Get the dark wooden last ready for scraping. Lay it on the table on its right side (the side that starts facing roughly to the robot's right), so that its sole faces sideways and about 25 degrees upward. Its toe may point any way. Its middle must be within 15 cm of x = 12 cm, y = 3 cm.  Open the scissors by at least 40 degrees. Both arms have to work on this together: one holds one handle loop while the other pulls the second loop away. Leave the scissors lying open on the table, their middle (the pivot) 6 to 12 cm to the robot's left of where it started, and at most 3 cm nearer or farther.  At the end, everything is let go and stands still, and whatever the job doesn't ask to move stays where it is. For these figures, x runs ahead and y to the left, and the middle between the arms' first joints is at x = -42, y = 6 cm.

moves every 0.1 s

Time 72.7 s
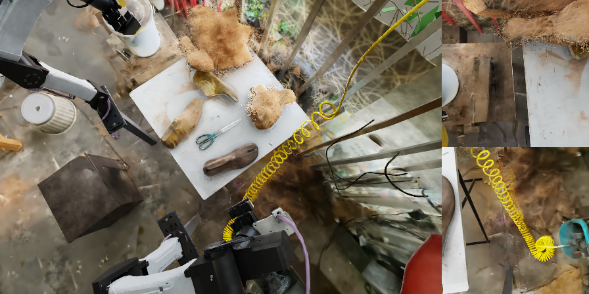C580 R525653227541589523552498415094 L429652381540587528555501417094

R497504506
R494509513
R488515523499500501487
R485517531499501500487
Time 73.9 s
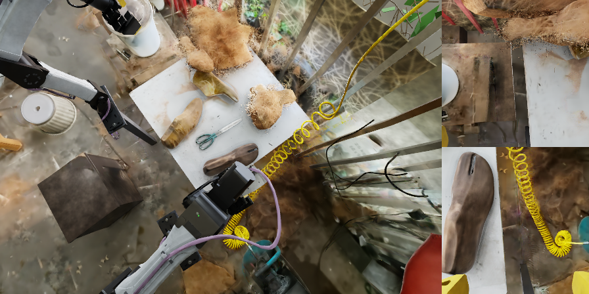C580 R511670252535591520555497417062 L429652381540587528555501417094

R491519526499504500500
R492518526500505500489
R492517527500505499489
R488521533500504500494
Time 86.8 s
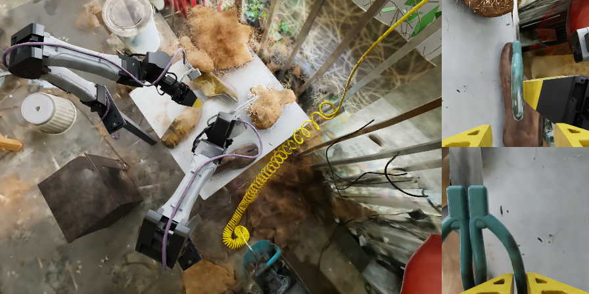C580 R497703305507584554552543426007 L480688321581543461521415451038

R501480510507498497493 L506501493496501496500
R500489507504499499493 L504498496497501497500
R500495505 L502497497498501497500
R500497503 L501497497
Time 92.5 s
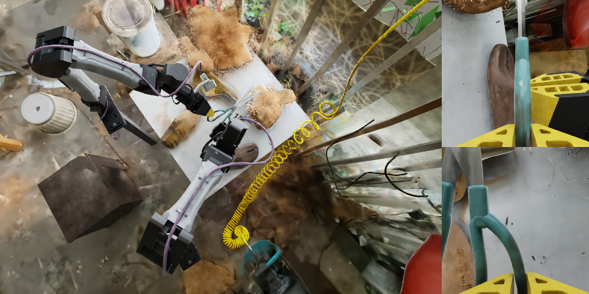C580 R503701305502577564575541448007 L491693314580542457519414452009

R519504498505475485493
R520504499505475485493
R519503500505476485493
R518501502505478487493
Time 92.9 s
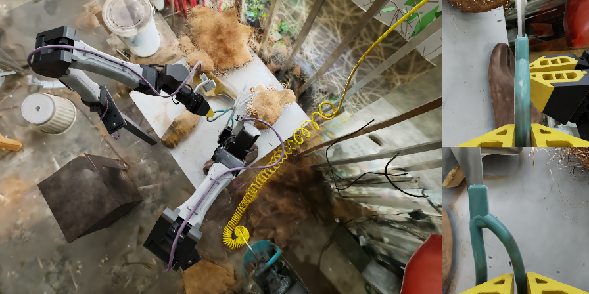C580 R508703304495574567589534469007 L491693314580542457519414452009

R516499502504482488493 L501497499
R514497503503484490493 L501497499
R513497503503486491493 L501496499
R512497503503486491493 L501497499
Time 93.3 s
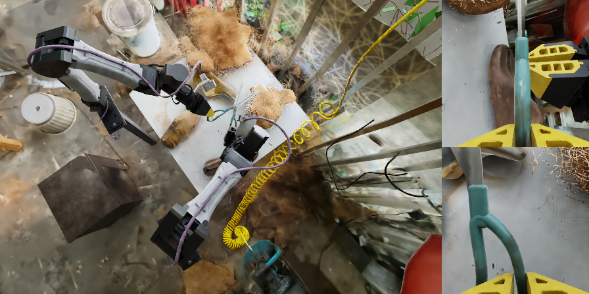C580 R512704305491572569595527484007 L491693314580542457519414452009

R510498503502489493493 L500498499
R509497503502490493493 L500497499
R508497503502491494493 L500498499
R506497502501493495493 L500498498
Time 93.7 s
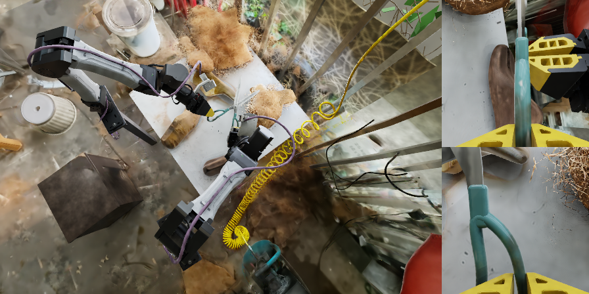C580 R514704305489572569597522493007 L491693314580542457518414452009

R505497502501495496493 L500498498
R503497502501496497493 L500498499
R503497503501497498493
R503497503500497498493
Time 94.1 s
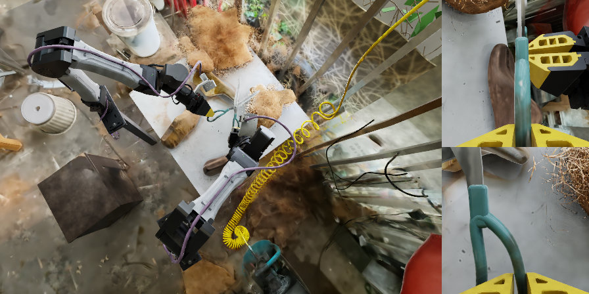C580 R514704305488572569598521495007 L491693314580541457518414452009

R503497503
R502498503
hold
hold
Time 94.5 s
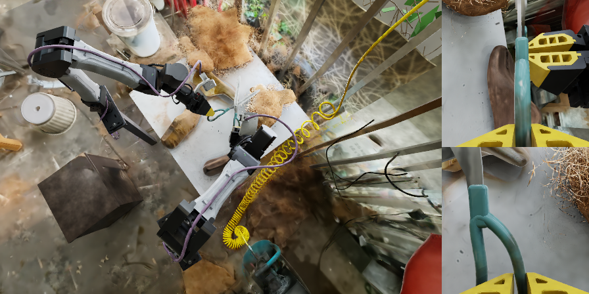C580 R515703306488572569598520497007 L491692314580541457518414452009

hold
hold
hold
L500500499500500500522
L500500499500500500522
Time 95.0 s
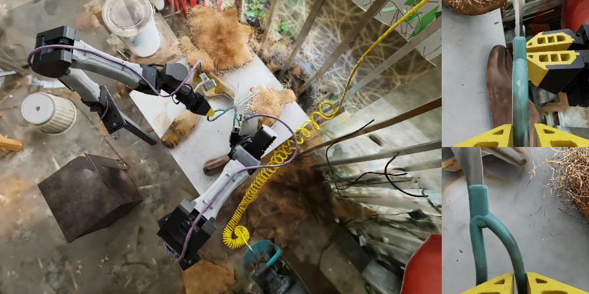C580 R515704306488572568598520497007 L491692314580540456517414452021

L500500500500500501518
R500497500 L500504502
R500495500 L500505504501498502500
R500496500 L500505504501498502500
R500496500 L500505504501498502500
R500496500 L500505503501498502500
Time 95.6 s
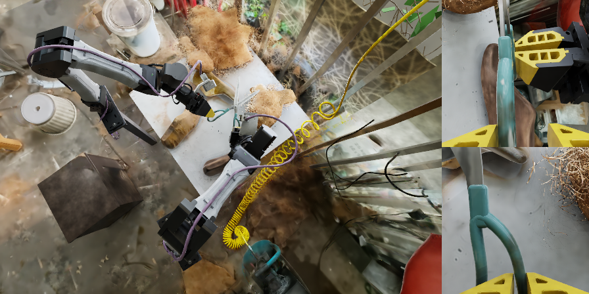C580 R515704306488572568598520497007 L491691313580539455516413453030

R500496500 L500504503
R500496500 L496501505
R500496500 L492498506
R500496500 L480491511
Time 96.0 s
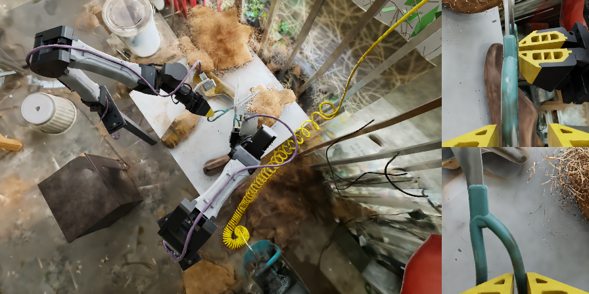C580 R515704306488572568598520497007 L491691314580540456517414452030

R500496500 L470488516
R498497499499500499493 L462488522503500504500
R495498499497498498493 L460490522505501506500
R495497498497498498493 L469501514505502508500
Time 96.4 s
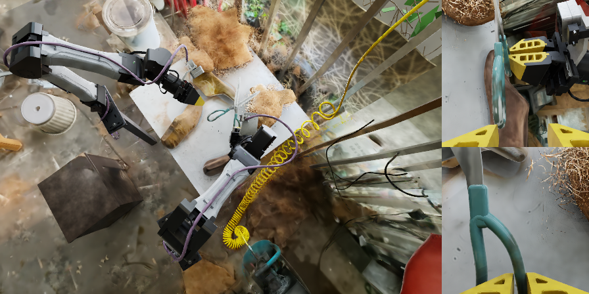C580 R515704305488573567598519496007 L482681321583539460517415451030

R489498497492495496493 L470507515508502513508
R482498496488492493493 L470508518512501517508
R475499495483488491493 L468500524515500519511
R471503491480487490493 L466492528518499518507
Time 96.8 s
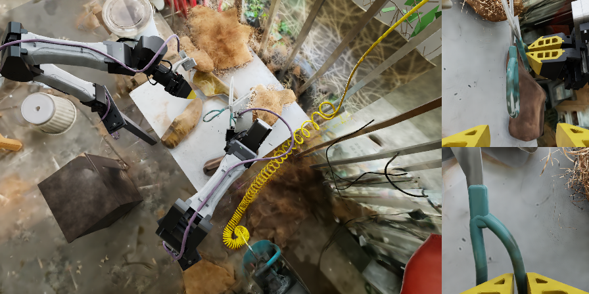C580 R511703306489580559599513501007 L475678327578552466526423442043

R471506486477486490493 L463495529519498520509
R472510483475487490493 L461502530519498523506
R475516481475488490493 L461507529518498523509
R477523481475488491493 L462507528518498523506
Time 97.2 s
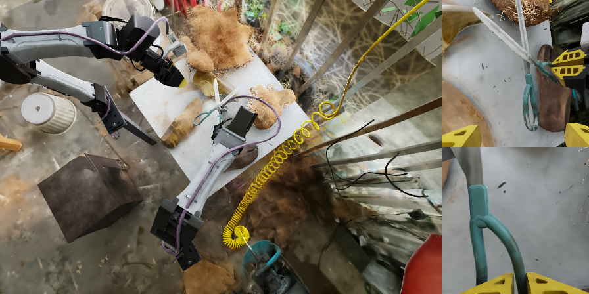C580 R503701305493590543599502512007 L467671336570568479538439430054

R483541482479491494493 L467509522514499519505
R489554484482493497493 L473509517511499516500
R494548486487496499493 L481512511506499512500
R496550489490497500493 L487512507504500509500
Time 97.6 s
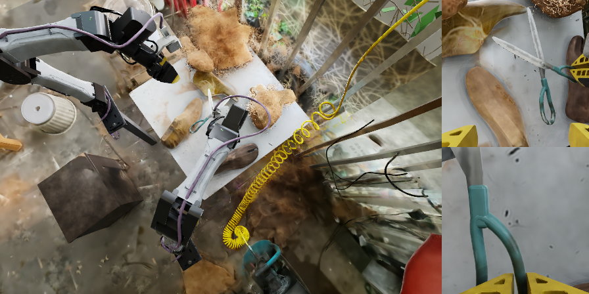C580 R500710301495595531599500516007 L460671340562577487545451425057

R497547493494497500493 L493509505502500506500
R497542496496497500493 L496507504501500504500
R496542496495497500493 L498506504
R496538497496497500493 L499506503
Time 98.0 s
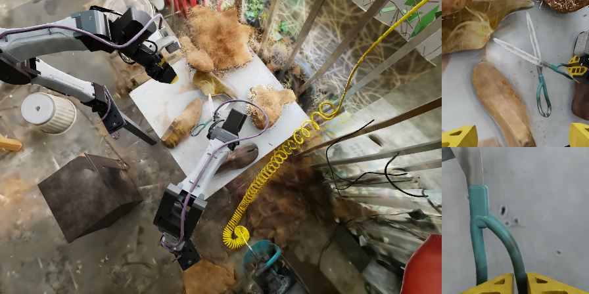C580 R500718301496595530599499516007 L459672341560579488547453425057

R496533497496497501493 L499505502
R494531497496497501493 L500505501
R493530497495497501493 L500503501
R492529497495496502493
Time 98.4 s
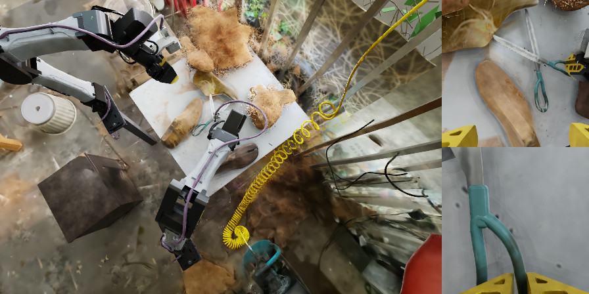C580 R501722302497595531599498516007 L459673341559580489547454425057

R491527498494496502493
R491525499494496502493
R492521500495495502493
R493519501495496501493
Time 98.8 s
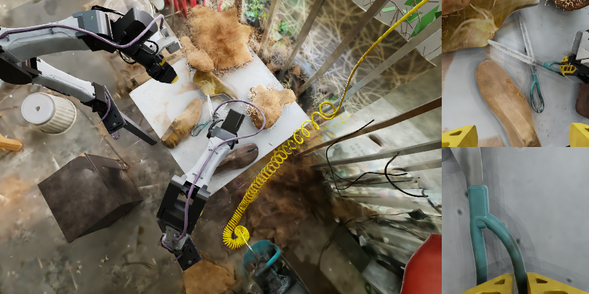C580 R499724303495595530598499519007 L459673341559580489547455425057

R495517500495497501493
R495517499495498501493
R496517497495498501493
R496517495495498502493
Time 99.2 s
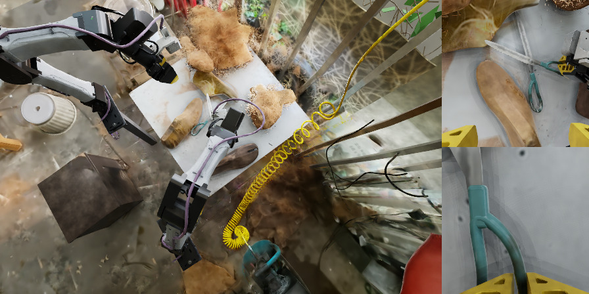C580 R499724305495595531598498520007 L459673341559580489547455425057

R496517495495498502493
R496517495495499502493
R496516495495499501493
R497513494495500501493
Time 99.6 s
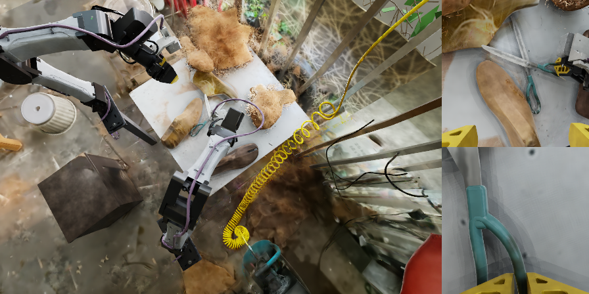C580 R498727305493595529597500522007 L459673341559580489547455425057

R499508494496500500493
R501503495
R500499497
R500499497
R500499497
R500499498
R499499499
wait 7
R500499500500500500507
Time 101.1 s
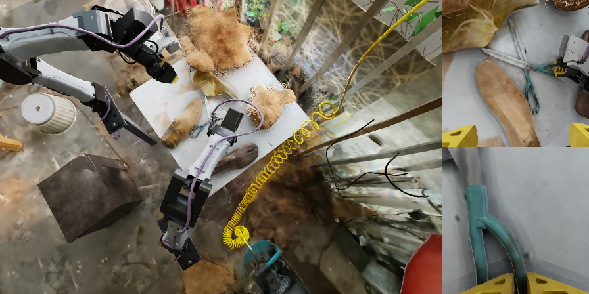C580 R498729304494596526598500522007 L459673341559580489547455425057

hold
hold
hold
hold
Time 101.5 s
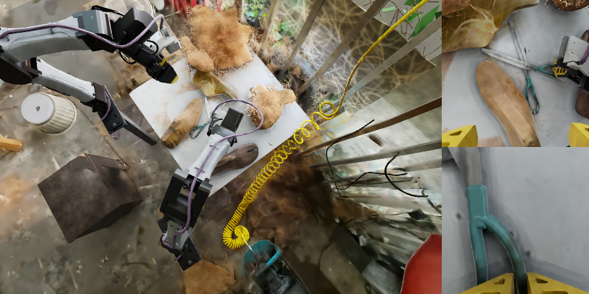C580 R498729304494596526598501522007 L459673341559580489547455425057

R500498501501500500514
R500498501501500500506
R500496502
R501493503502500499500
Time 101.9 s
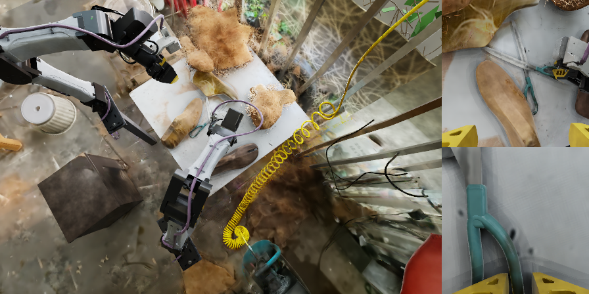C580 R498729303493597525598501522014 L459673341559580488547454425057

R502487504504500498500
R503481506505500498500
R503468506505500498500
R502458506504500498500
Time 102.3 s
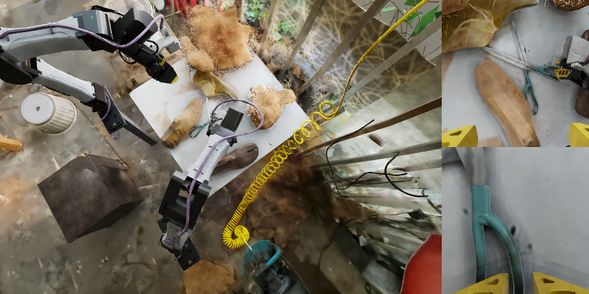C580 R498726303493596526598501522014 L459673341559580488547454425057

R501446503502505499510
R499439499500509500510
R498447494499512501510
R496458492498512501505
